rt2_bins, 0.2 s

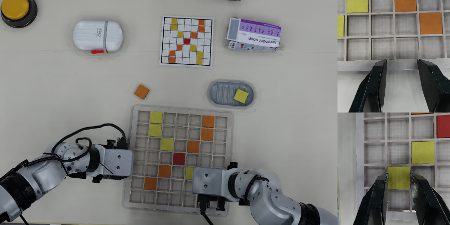R 134 -59 22, -4 52 -85, 99 -9 -10, 25. L 183 107 18, -6 -60 -80, -99 11 0, 34. Camera 141 3 864, 18 2 -98, -1 -100 -2

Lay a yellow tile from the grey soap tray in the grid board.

0 129 128 128 129 128 128 205 128 128 128 128 128 128 150
